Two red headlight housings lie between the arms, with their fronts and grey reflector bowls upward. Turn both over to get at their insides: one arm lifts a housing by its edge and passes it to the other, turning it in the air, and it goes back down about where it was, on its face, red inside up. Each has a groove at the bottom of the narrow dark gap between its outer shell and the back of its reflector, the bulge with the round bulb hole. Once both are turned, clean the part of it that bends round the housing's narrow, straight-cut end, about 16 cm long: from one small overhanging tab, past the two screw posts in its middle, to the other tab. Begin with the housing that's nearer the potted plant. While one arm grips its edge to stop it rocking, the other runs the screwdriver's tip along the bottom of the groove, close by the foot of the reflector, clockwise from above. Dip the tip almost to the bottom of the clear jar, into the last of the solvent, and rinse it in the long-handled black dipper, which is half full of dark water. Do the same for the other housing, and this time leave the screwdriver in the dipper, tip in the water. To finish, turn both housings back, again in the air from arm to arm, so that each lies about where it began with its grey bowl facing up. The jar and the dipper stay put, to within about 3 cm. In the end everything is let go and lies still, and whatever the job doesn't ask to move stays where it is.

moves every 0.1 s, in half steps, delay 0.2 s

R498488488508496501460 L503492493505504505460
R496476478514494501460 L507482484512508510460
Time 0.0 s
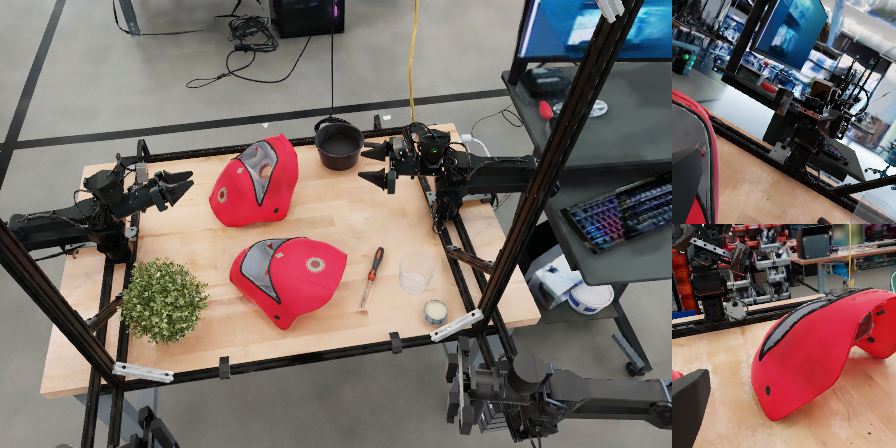C552 R517747491401505509510510599080 L413736469591484538526452416080

R496464466523492504460 L512472475519514513460
R497458460527490503478 L515470469524518518478
R496456456529488503490 L516466465526520520490
R498456456529488505500 L518464462528522519500
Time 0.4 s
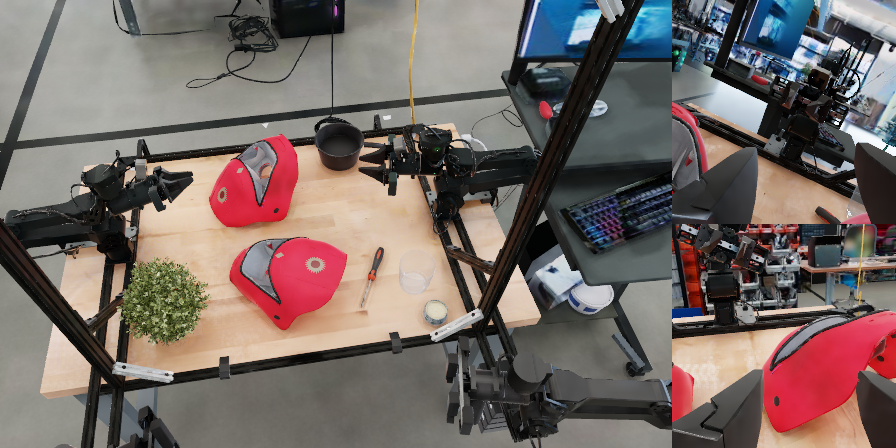C552 R517741485400502504504497600028 L415731465595487529523463410028

R498462456529490505500 L518466462530522517500
R498462454529490505500 L516468465530522517500
R497472462525492504500 L513478471523520516500
R497480470519494503500 L511484480519514513500
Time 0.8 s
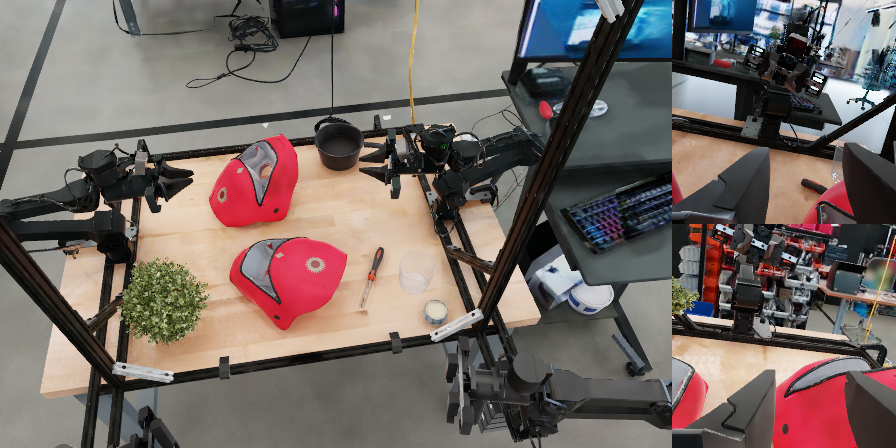C552 R516733476400499496496477597026 L418724458599496513512484402027

R497486474517496503500 L511488480516514511500
R498488480514498501500 L509490484512510508500
R498490478514496501500 L508490486514510508500
R497490474514496501500 L509490482516512509500
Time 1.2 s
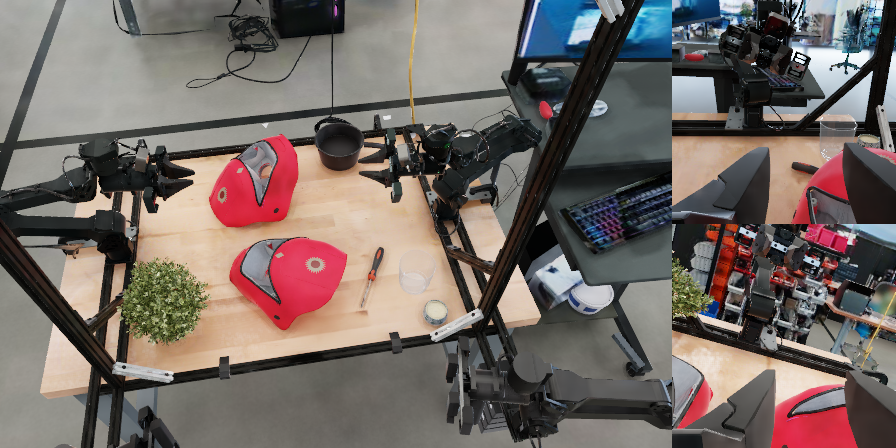C552 R516730470400498492493464593026 L420721454600502503503496400027

R497490470519496503500 L509488482518512511500
R498492480514498501500 L507492484514510508500
R498496480514498501500 L508496486514510508500
R497496474517496503500 L510496486516512509500
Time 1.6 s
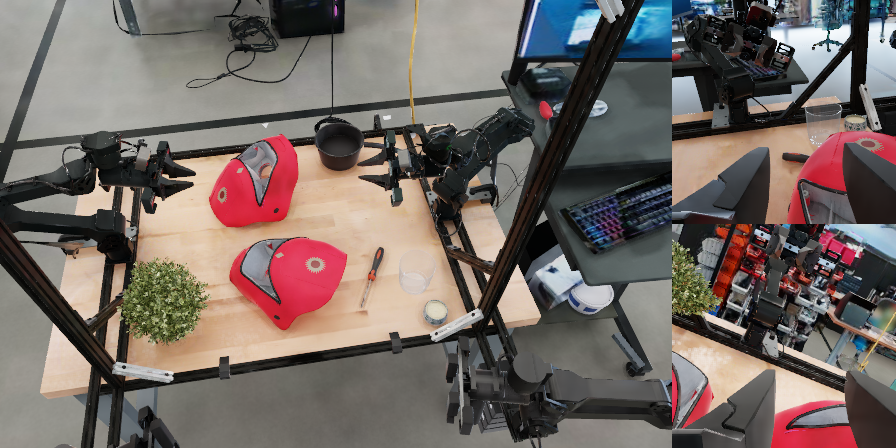C552 R515728466401498490492454588026 L422718451600508497496507400027

R497496470519496503500 L511494482518514511500
R497496482513498502500 L506496487512510508500
R496500480513498502500 L506498489512508508500
R496504476516498501500 L510500486516512511500
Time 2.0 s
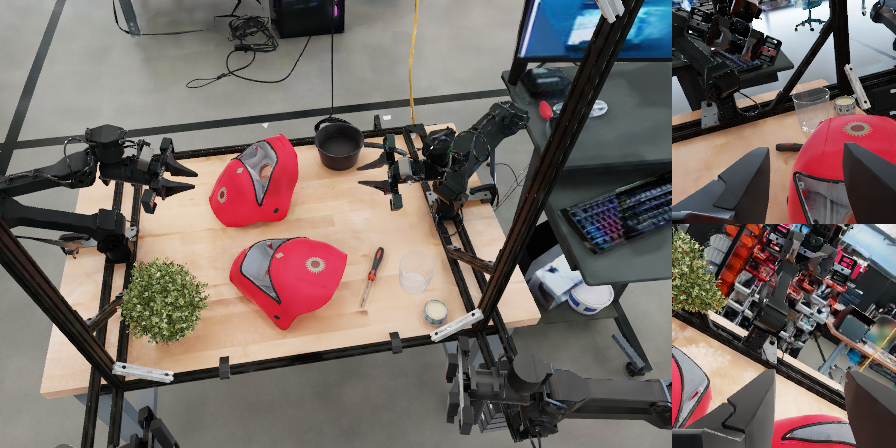C552 R515728461401498487490445583026 L423717448598515490487517402027

R497504470521496502500 L511500484521514513500
R499502482513498502500 L506500491514508508500
R499502482513498502500 L504502491512508508500
R498506476516498501500 L508504486514512510500
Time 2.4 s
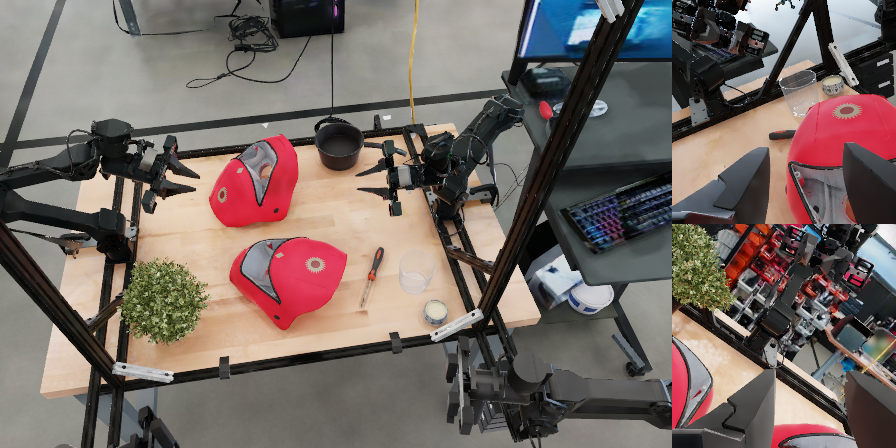C552 R514729456401499485489435575026 L425717445596523485479526406027

R497506470521498502500 L509504484518514511500
R498504480513498502500 L506502489514510508500
R499506482513498502500 L506504491512508508500
R496508478516498501500 L506506491514510510500
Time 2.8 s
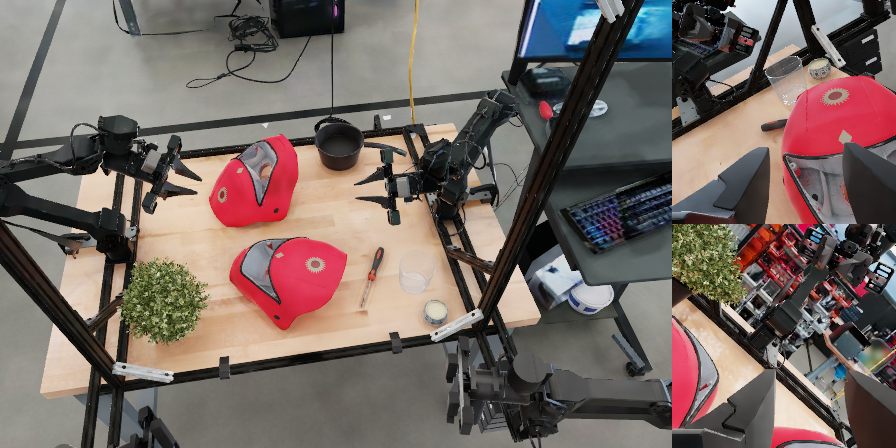C552 R513731451401500483488427567026 L426717443593531481471534411027

R497510470520498500500 L508506486519514513500
R499506482514498501500 L506506491514510508500
R499506482513498502500 L504506491512510508500
R498512478516498501500 L508510490514510512500
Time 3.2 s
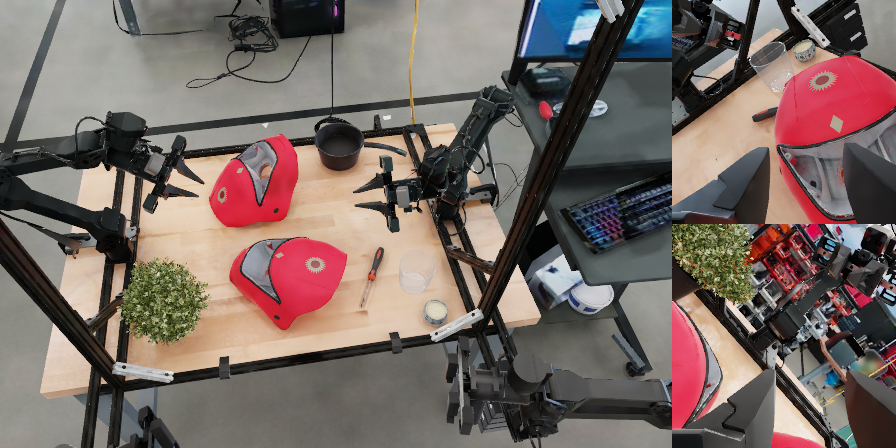C552 R513732447402501482488420559026 L428719441589540478461540417027

R497512472521498502500 L508506486518514511500
R499508482514500501500 L504506491512510508500
R497506484513500502500 L505506493512508508500
R498510478514498501500 L506508491514512510500
